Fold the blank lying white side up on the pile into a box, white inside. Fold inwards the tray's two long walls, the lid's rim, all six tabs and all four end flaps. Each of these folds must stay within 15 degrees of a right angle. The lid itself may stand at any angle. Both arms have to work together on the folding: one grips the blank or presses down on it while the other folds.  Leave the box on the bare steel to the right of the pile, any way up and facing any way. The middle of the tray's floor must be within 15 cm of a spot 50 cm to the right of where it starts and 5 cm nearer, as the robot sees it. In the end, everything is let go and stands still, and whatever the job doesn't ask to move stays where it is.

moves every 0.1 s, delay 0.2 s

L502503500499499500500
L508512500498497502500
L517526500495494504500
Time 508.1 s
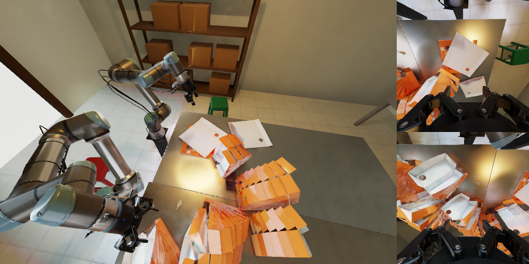C552 R461650254549587490521499598087 L499651431545589490521500598088

L528543503491490507500
L537562508487486509500
L544579516483481510500
L547595527479478511500
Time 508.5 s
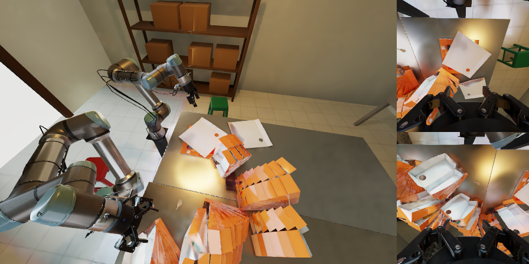C552 R461650254549587490521499598087 L503658431542590488516506599088

L545608540476475511500
L538617553473472511500
L526591545479478508500
L516593553477477507500
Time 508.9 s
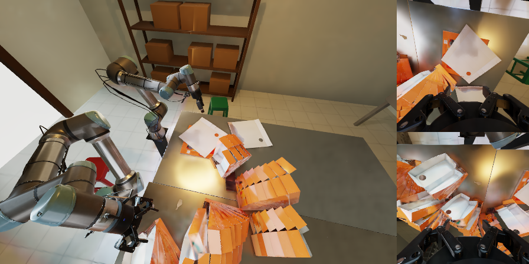C552 R461650254549587490521499598087 L515681438537591479496524597088

L504594559476476506500
L493599566473473505500
L480600570471472504500
L468593569470472502500
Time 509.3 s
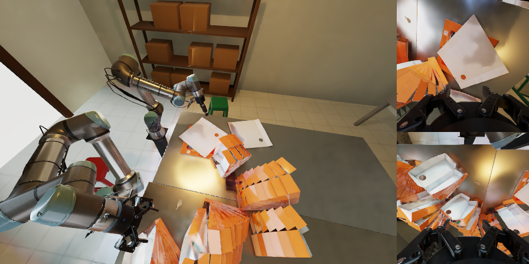C552 R461650254549587490521499598087 L519704451536588469475542587088

L459582563471473501500
L455569554474475499500
L455554543477478498500
L460541532481482498500
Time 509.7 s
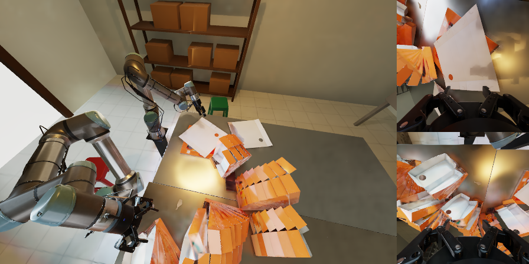C552 R461650254549587490521499598087 L512727467543579457456560567088

L468527522486487498500
L479517513491491499500
L487509507495495499500
L494505504498497500500
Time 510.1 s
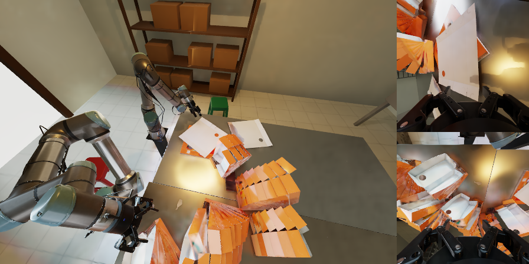C552 R461650254549587490521499598087 L503736475551572453449569550088

L497502502
L499501501
hold
R501500500
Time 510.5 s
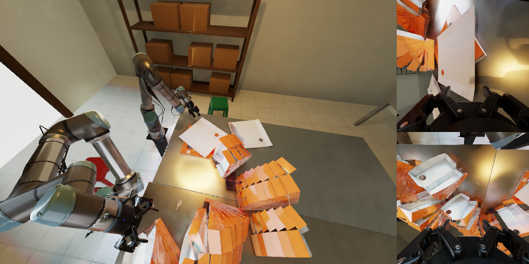C552 R461650254549587490521499598087 L501737476552571453447570548088

R505501501502501499500
R512502503504501499500
R521504506508502498500
R530506510511503498500
R539507514514504497500
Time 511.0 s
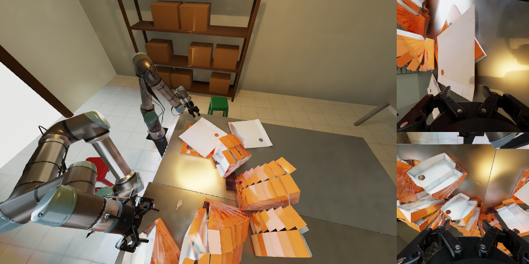C552 R462650254549587491522498598087 L501737476552571453447570548088

R548510519517505498500
R556513525521506498500
R563517532524506499500
R569521540526507501500
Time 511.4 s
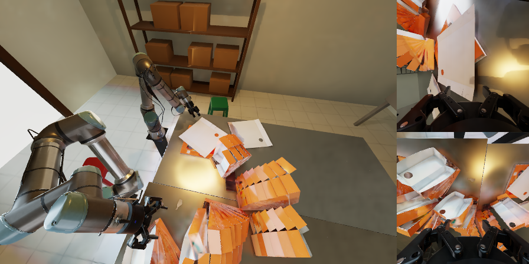C552 R472652258550586501525485596087 L501737476552571453447570548088

R573525549529508503500
R577530559530508505500
R578535570532509508500
R578541581533509511500
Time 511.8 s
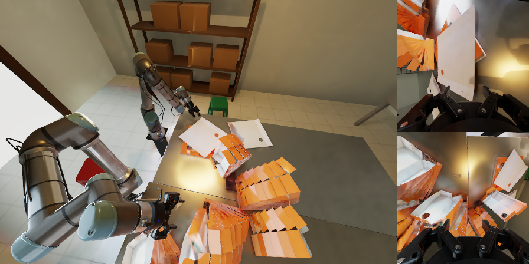C552 R486657266550585515530467589087 L501737476552571453447570548088

R576547593534509514500
R557537574526507512500
R553541583526507514500
R549546592526507517500
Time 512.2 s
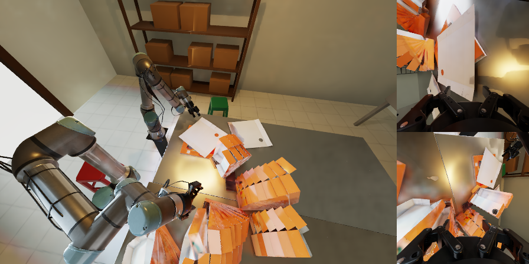C552 R507668287544582537541445573087 L501737476552571453447570548088

R548554608527508521500
R536544588521506518500
R532550598521506521500
R525555607521506524500
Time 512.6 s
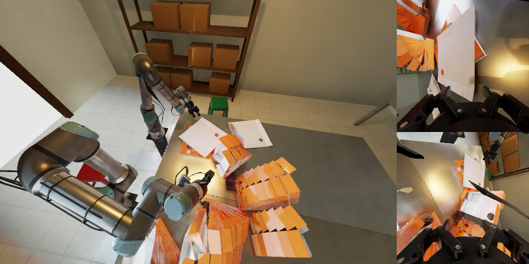C552 R519679309536578551554438557087 L501737476552571453447570548088

R520563621522506528500
R513551598517505522500
R506555605517505525500
R498559610515505527500
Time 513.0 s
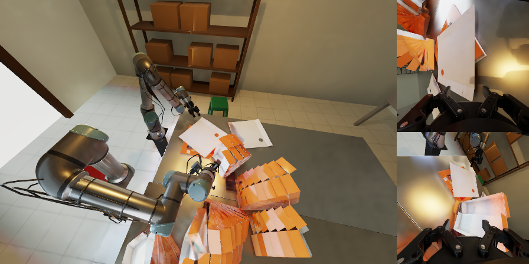C552 R525692334523574563568441543087 L501737476552571453447570548088

R490566620515505530500
R489553596511504525500
R482555598510503526500
R475556597509503527500
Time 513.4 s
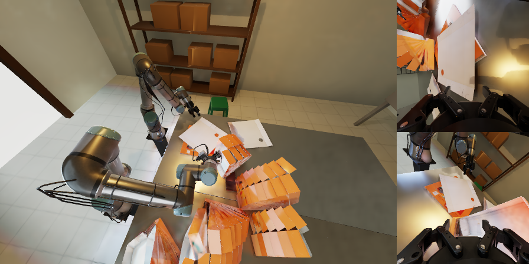C552 R524707360510569572582453534087 L501737476552571453447570548088

R468560602508503529500
R462562602507503530500
R458561597506502529500
R457557588504502527500
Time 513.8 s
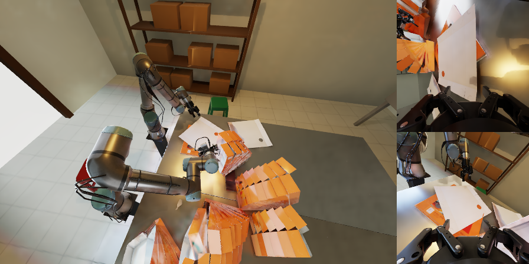C552 R518720384497564576591471529087 L501737476552571453447570548088

R458550577503501524500
R462543564502501520500
R468534550501501516500
R476524535500500511500
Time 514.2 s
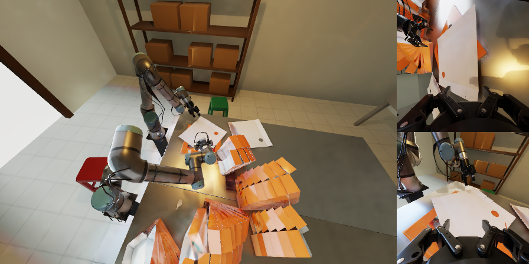C552 R508734404484560579596491527087 L501737476552571453447570548088

R485515522500500507500
R492508513500500504500
R496504507
R498502503
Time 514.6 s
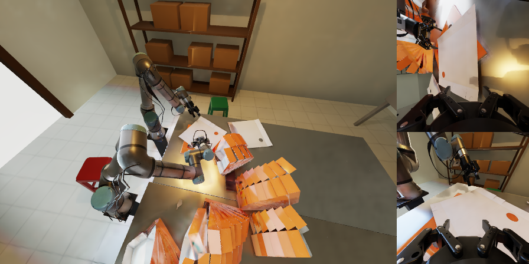C552 R502739412479558579596499526087 L501737476552571453447570548088

R500501502
hold
hold
hold
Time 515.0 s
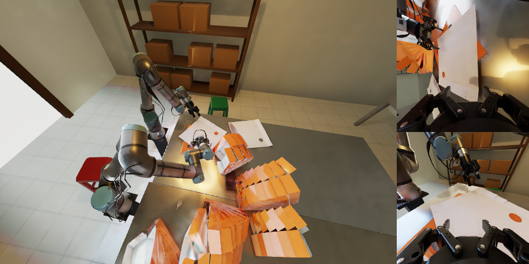C552 R502740413478557579597500526087 L501737476552571453447570548088

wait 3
R500502501500500500460 L499503501500500500460
R500505502500500500460 L498506502500499500460
R500507503500500500460 L498507503500499500460
R500508504 L497509503
R500508504500500500460 L497509504500498500460
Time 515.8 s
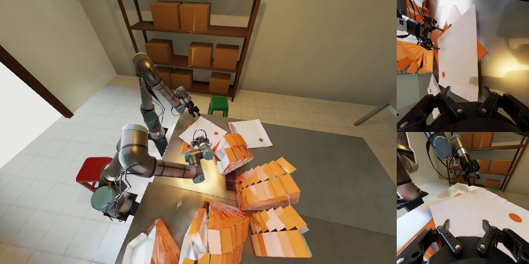C552 R502740413478557579596500526076 L501738476552571453447570548078

R501508504500500500460 L497509504500498500460
R501507504500500500460 L497509504500498500473
R501507503500500500460 L497508503500498500475
R500506503500500500461 L498508503500499500481
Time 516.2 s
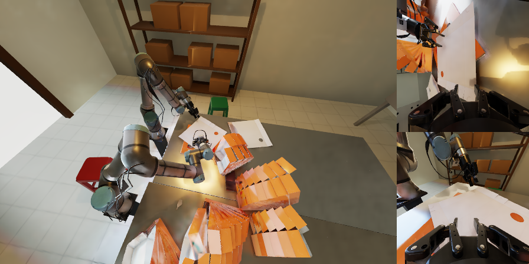C552 R502742414478557579596500526040 L500740477553571454447570547042

R500506503500500500473 L498507503500499500493
R500505503500500500487 L498506502
R500505502500500500493 L498506502
R500505502 L498505502
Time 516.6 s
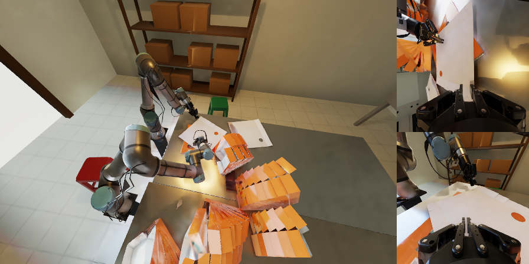C552 R502744415478557579596500526003 L500741477554571454446570547023

R500504501 L498505502
R500504502 L498504502499499500500
R500503502 L499504502
R500503502 L499504501
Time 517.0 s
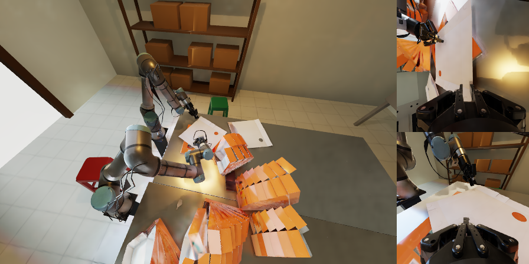C552 R502745415478557579596500526000 L500742478554571455446570546023

R500503502 L499504501
R500504502 L498505501
R500504501 L498505502
R500504501 L498505502500499500500
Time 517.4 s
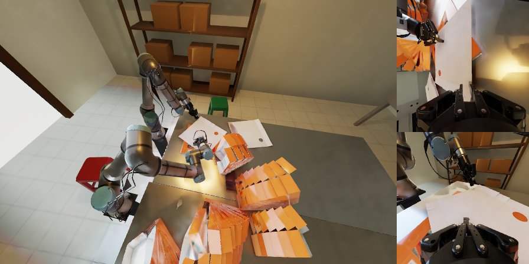C552 R502745416478557579596500526000 L500743478554571454446571546023

R500504501 L498504502
R500503501 L499503501
R500502501 L499503501
L499502501
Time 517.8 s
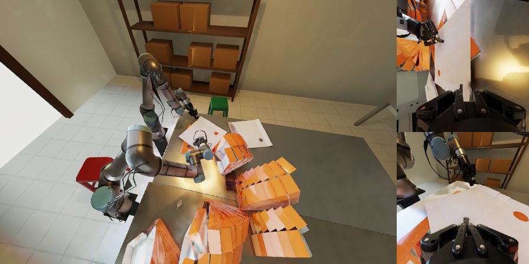C552 R502746416478557579596500526000 L499744479555571455446571545023

L499502501
hold
R500501500
hold
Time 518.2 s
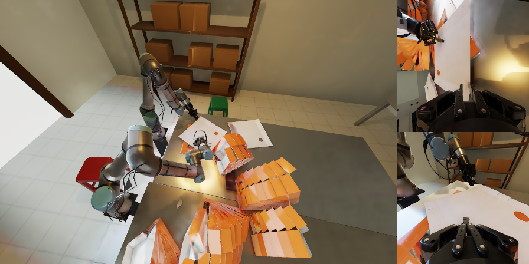C552 R502747416478557579596500526000 L499744479555571455446571545023

hold
hold
hold
hold
R500501500
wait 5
R500501500
R500502500
hold
hold
hold
hold
L501504499
L501509499
L502513499
L502517499
L501515499
L503511497
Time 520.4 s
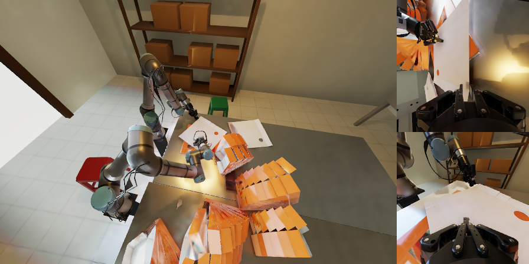C552 R502747417478557579596500526000 L500746479555570455446571545023

L505507495
L507504493
L508503492
L506502494
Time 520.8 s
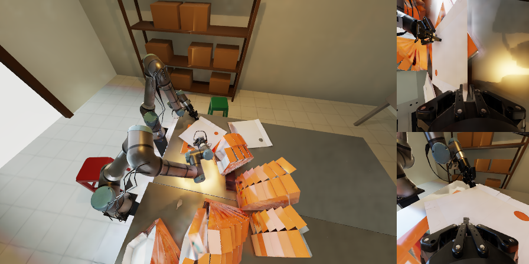C552 R502747417478557579596500526000 L501748478555570455446571545023

L506499495
L505496496
L505494496
L505491496
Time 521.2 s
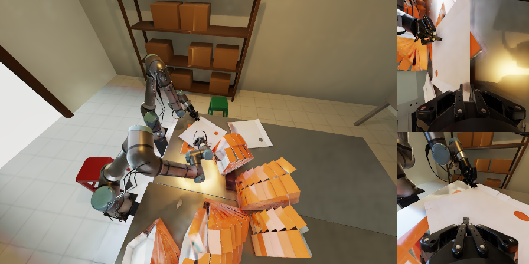C552 R502747417479557579596500526000 L502749476555571455446571545023

L505492496
L505494496
L504495496
L504497497
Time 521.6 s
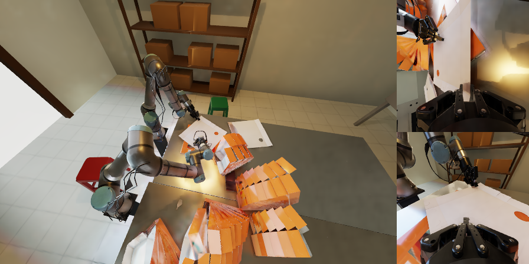C552 R502747417479557579596500526000 L503747475555571455446571545023

L503497497
L503498498
L502498498
L502499498
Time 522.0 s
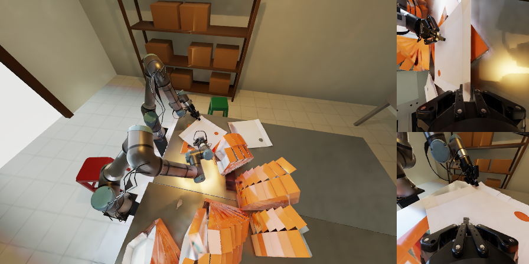C552 R502747417479557579596500526000 L504746475555571455446571545023

L502499498
L502499498
L503498498
L503498498
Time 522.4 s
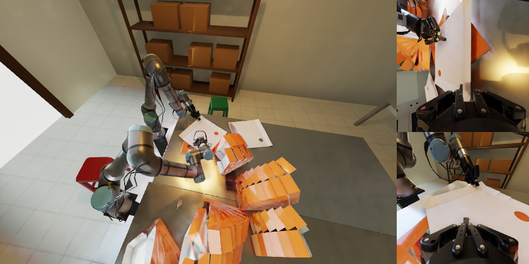C552 R502747417479557579596500526000 L505745474555571455446571545023

L503498498
L503498498
L502498499
L502499500500500500478
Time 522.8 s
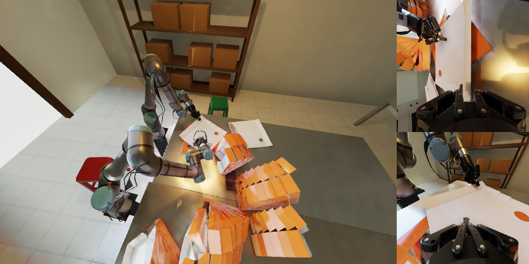C552 R502747417479557579596500526000 L505745474555571455446571545023

L501499500500500500478
L501500500500500500478
hold
L500500500500500500487
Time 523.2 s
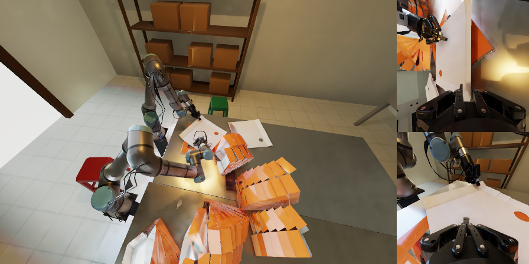C552 R502747417479557579596500526000 L506744473555571455446571545018

hold
hold
hold
hold
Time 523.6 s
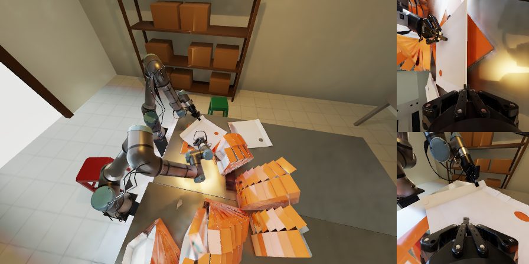C552 R502747417479557579596500526000 L506744473555571455446571545002

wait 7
L501495499502500503498
L502489498505500506498
L503484497507500508498
L504480497508500510498
L504481497507500509498
L505481496507500509498
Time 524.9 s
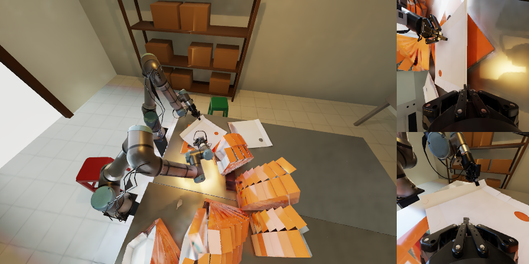C552 R502747417479557579596500526000 L506742473551575458442566548002

L506481495507500509498
L507480494508500509498
L508479494509500510498
L507480494508500509498
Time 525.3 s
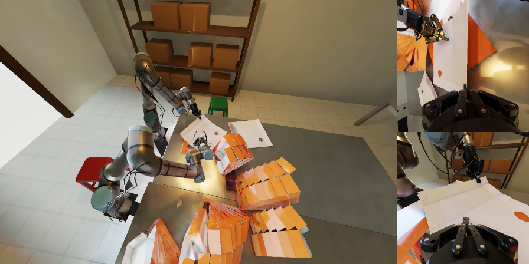C552 R502747417479557579596500526000 L507737472545581463437558552002

L508481493508500509498
L509481492508500509498
L510482491508500510498
L511481491508500510498
